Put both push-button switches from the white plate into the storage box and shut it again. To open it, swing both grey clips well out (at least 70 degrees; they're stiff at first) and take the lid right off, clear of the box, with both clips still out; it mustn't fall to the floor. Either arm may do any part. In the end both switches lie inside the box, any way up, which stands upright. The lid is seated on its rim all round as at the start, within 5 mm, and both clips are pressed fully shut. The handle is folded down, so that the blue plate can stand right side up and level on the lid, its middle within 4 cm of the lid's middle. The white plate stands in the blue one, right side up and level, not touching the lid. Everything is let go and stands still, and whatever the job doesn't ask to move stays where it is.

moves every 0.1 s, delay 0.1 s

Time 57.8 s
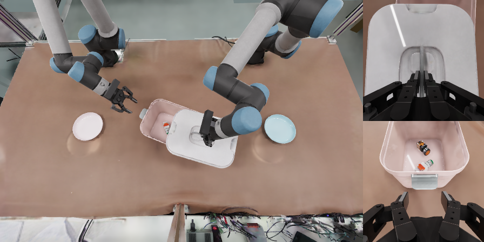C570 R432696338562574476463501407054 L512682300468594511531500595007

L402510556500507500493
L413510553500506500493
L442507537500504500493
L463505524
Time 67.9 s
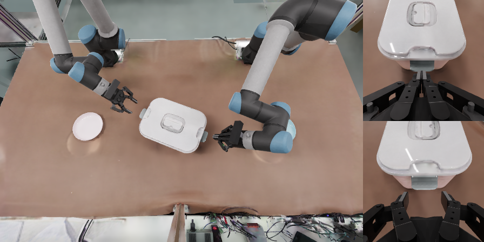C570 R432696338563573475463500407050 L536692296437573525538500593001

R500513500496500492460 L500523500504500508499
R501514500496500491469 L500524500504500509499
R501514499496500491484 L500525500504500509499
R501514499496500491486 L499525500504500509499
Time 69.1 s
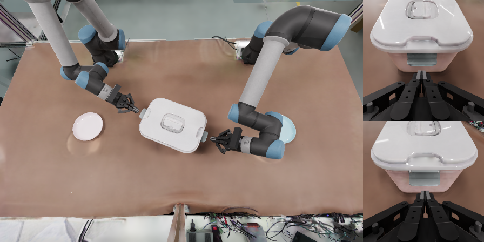C570 R434707337572563471463500407001 L535705296428563529538500593001

R515517494 L485524507500500499499
R516515493501501502499 L484522507500500498499
R515510493 L485517507499500497499
R513505493501501503499 L486512506499500496499
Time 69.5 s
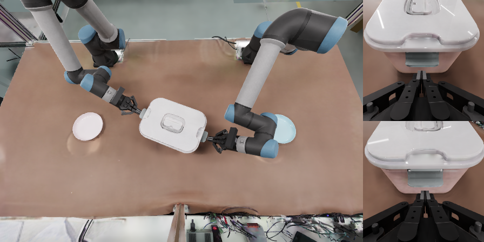C570 R437711336572563472463500407001 L531709298428563529538500593001

R509497495501500504499 L490504504499500496499
R505491497501500504499 L494498503499500496499
R499486499501500503499 L500491500499500497499
R495482501 L504486499
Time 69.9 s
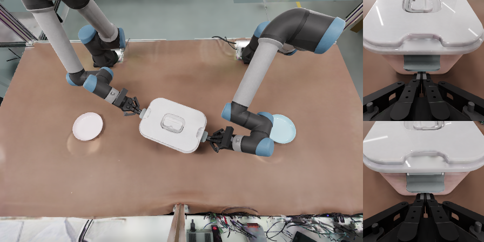C570 R440711335570565472463500407001 L529710299430565529538500593001

R494478501501500502499 L505482498499500498499
R495476501501500503499 L505479498499500497499
R498475499501500503499 L501478498499500497499
R501475497501500504499 L498477499498500496499
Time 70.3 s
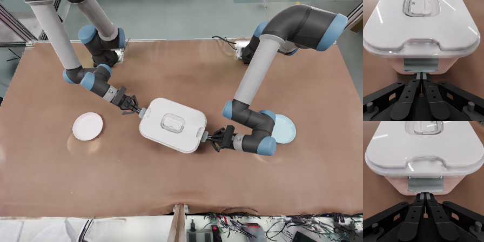C570 R439707336569567473463501407001 L530707299431567528538499593001

R505477496502500507499 L494478501497500493499
R508478495503500510499 L491480502496500491499
R511480495505500516499 L489482504493500484499
R512481495507500521499 L487484504491500479499
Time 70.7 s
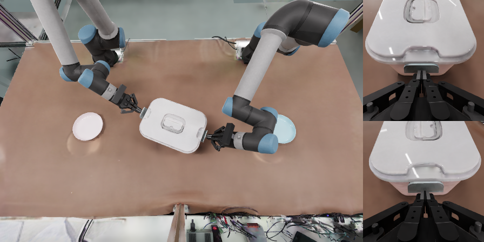C570 R439702335565571475463501407001 L529702299435571527537499593001

R513483494509500525499 L486486505489501474499
R514485494511500528499 L485487505488501472499
R514488494511500530499 L485490506488500470499
R514490495512500531499 L484491506488500470499
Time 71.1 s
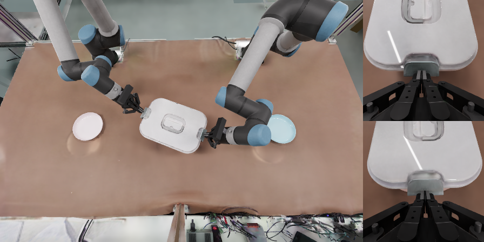C570 R442699334550584480463501407001 L526699300450584521538499593001

R513493495511500530499 L485494505488500471499
R512495496511500529499 L487496505488500471499
R510498497510499528499 L488498504488500473499
R509499497510499526499 L490500503489500474499
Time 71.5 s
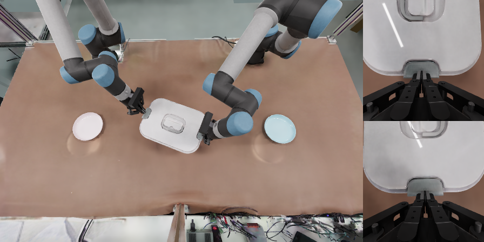C570 R446697332528595489463500407001 L523697301473595512537499593001

R508500497509499524499 L491501503490500476499
R507501498509500522499 L493501502491500478499
R505495499506500516499 L494497502493500484499
R504490500504500511499 L496492501496500489499
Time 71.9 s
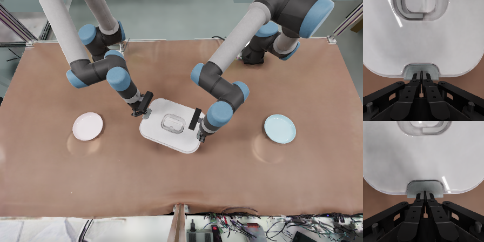C570 R447697332508600497463500407001 L521697302492600503537500593001

R501485501502500506522 L499488499498500494522
R498482501501500503522 L502485498499500497522
R493481503501500502522 L506485496500500498522
R489481504500500501522 L510485495500500499522
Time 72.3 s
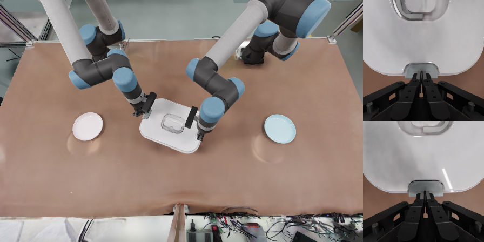C570 R448695332501600500463500407005 L521694302499600501537500593008

R490484503500500501514 L509488495500500499509
R493488502 L507491496
R495492501 L504494497
R497495500 L502496498
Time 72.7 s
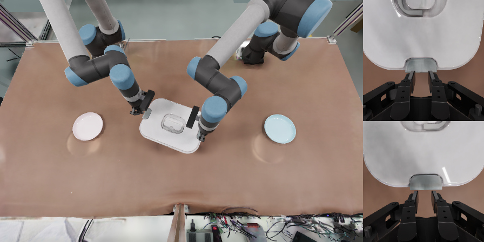C570 R446691333500600500463500407023 L523691302500600501537499593023

R498496500 L501497498
R498496500 L501498498
R499497500
R499497499
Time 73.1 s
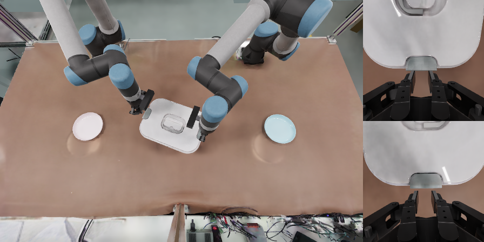C570 R445691333500600500463500407023 L523691301500600501537499593023

hold
hold
hold
hold
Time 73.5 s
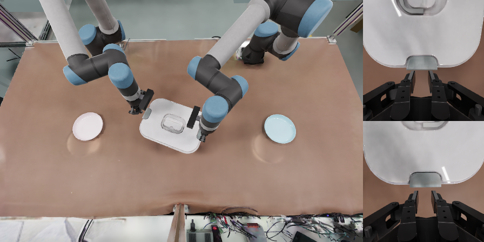C570 R445690333500600500463500407023 L524690301500600501537499593023

hold
L505503499500498501500
L520507493501492502500
L543514485503483503500
L572521477504471505500
L603529472507459507500
L632536471508448509500
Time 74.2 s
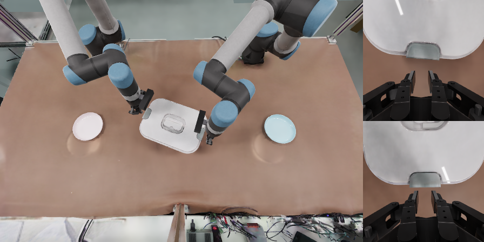C570 R445690333500600500463500407023 L533693297498600502526498597023

L609529478507457508500
L627533483508450509500
L643536491510443511500
L617529496508453509500
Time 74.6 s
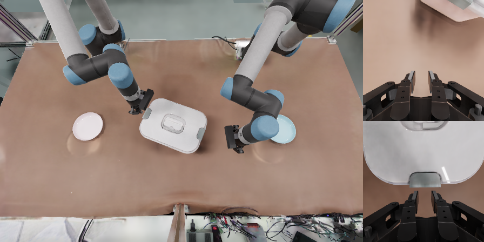C570 R445690333500600500463500407023 L562701291489599506486493599023

L636533505510445511500
L600524507507459508500
L621527517509450510500
L637530530511442512500
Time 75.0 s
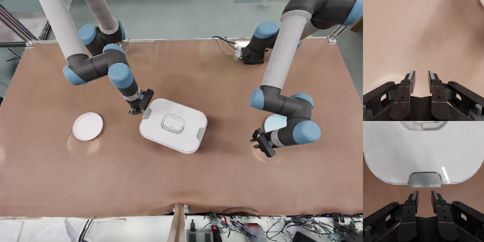C570 R445690333500600500463500407023 L592708291479597506448483584023

L613525528509452510500
L625527541511445512500
L627526552512441514500
L600521545509453512500
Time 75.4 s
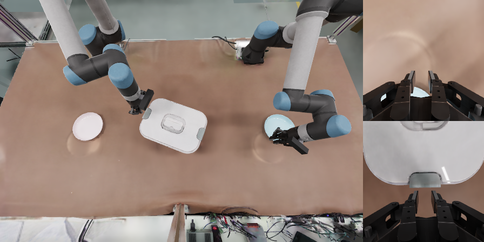C570 R445690333500600500463500407023 L622715297468595502420472552023

L602520554510450513500
L598519561510450514500
L595518567510449515500
L586516567510451515500
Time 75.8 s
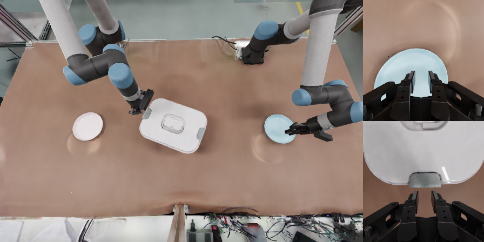C570 R445690333500600500463500407023 L648720310459591494409460512023

L571513561508458513500
L551509547506469510500
L532506532504480507500
L517503519502488504500
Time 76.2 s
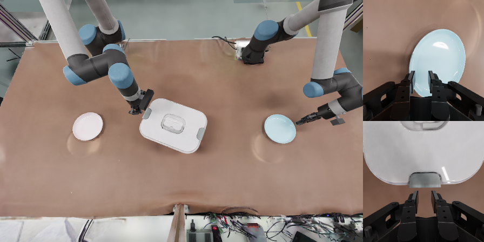C570 R445690333500600500463500407023 L666723324453587484416451477023

L508502510501494503500
L503501505501497501500
L501501503
hold
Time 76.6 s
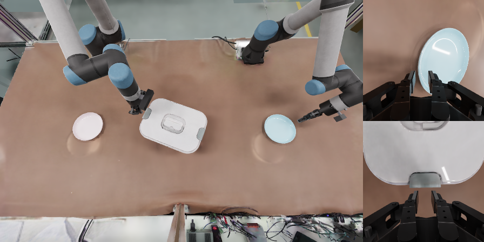C570 R445690333500600500463500407023 L669723327452586482419449471023

R496502498500501499500
R484506493501505498500
R465513484503511497500
R442520476505519495500
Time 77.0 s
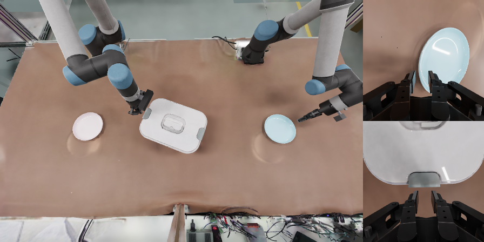C570 R444691332500600500462500408023 L669724328452586482420449470023

R417528469507527493500
R395534465509534491500
R375539466510540489500
R398531475508533491500
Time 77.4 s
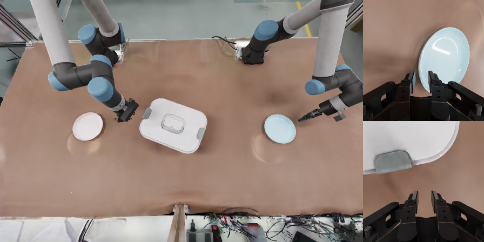C570 R426697325506600505445508417023 L669724328452586482420449470023

R388533480508536490500
R378535486508540488500
R402527491506533490500
R389530497506538488500
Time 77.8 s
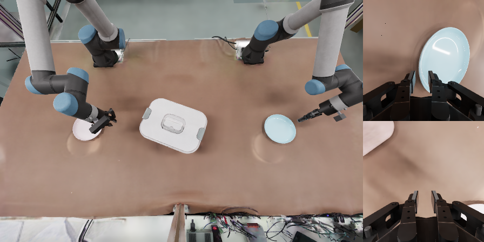C570 R399705319517598509423519439023 L669724328452586482420449470023

R381531505506542486500
R404525506505534489500
R395526513505538487500
R392526520504540486500
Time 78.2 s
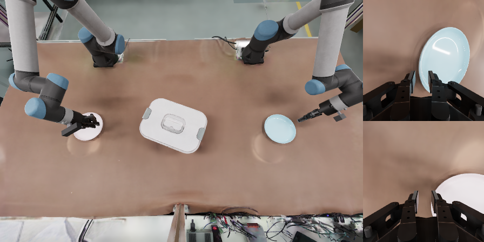C570 R372713319529595506411530467023 L669724328452586482419449470023

R387526527504543485500
R388525532503545484500
R397523535502543485500
R411519535501538486500
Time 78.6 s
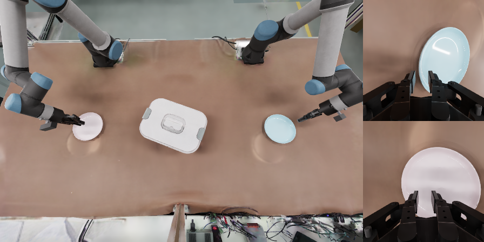C570 R346719324541591497409541499023 L669724328452586482419449470023

R429515531501532489500
R449510524500523492500
R468506516500515495500
R482503510500509497500
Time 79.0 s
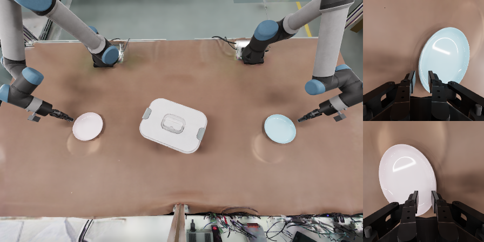C570 R328723331548587486417550524023 L669724328452586482419449470023

R491501505500505498500
R496500503
R498500501
hold
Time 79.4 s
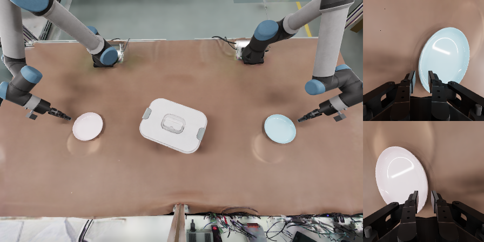C570 R325724333549586483419552529023 L669724328452586482419449470023

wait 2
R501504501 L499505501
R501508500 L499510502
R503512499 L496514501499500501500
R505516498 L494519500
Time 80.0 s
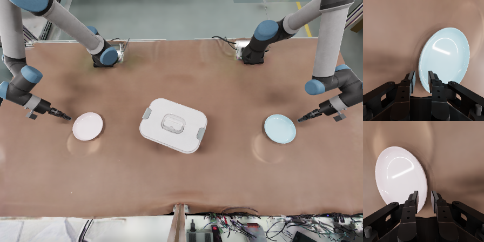C570 R324724333549586483420552529023 L669724327452586482419449470023

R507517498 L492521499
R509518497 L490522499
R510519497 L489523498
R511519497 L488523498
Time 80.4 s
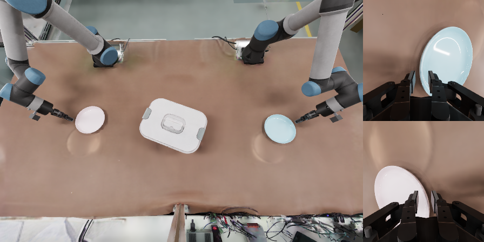C570 R326728333549586482420552529023 L668728327452586481420448471023

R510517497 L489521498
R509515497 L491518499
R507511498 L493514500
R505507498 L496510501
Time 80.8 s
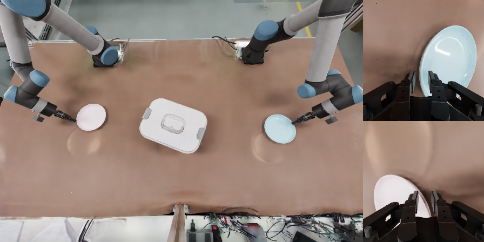C570 R328732332549586482420552529023 L665732326452585481420448471023

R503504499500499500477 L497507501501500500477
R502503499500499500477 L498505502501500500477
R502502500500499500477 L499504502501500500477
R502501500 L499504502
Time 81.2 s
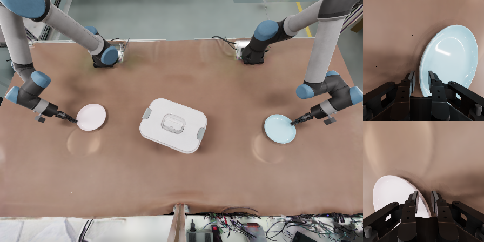C570 R328733332549586482420552529018 L665733326452585481420448471016

R501501500500499500486 L500503502501499500491
L500503502
L500502501
hold
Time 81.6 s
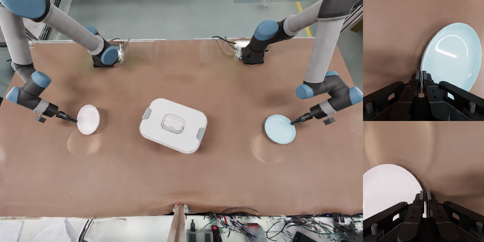C570 R329733332549585483419552529003 L665734326452586481420448470004

R500494500 L500495501
R500488500 L500489501
R500482500 L500484501
R499478499 L500479500
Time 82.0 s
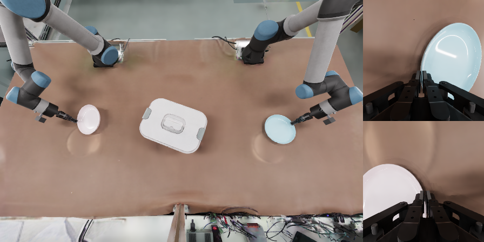C570 R329732332549585483419552528003 L665734327452586482420448469004

R499476499 L500475499
R499475499 L500473498
R499474499 L500471498
R499473499 L500470497
